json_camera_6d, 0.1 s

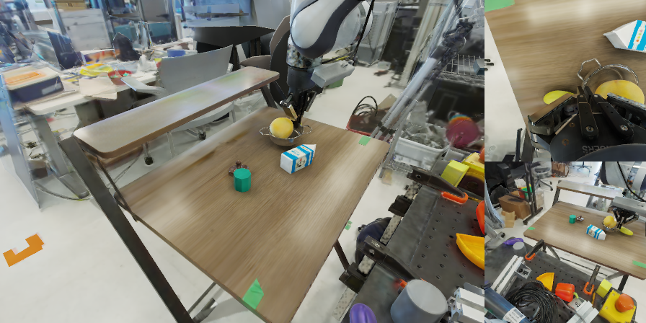R 155 -111 752, 0 81 59, -71 41 -57, 7. Camera 401, 1 -81 -58
{"arm": {"position": [0.155, -0.111, 0.752], "rotation": [0.701, 0.424, -0.574, -0.713, 0.413, -0.566], "gripper": 0.007}}

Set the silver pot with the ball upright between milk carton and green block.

{"arm": {"position": [0.154, -0.135, 0.691], "rotation": [0.701, 0.423, -0.574, -0.713, 0.408, -0.570], "gripper": 0.000}}
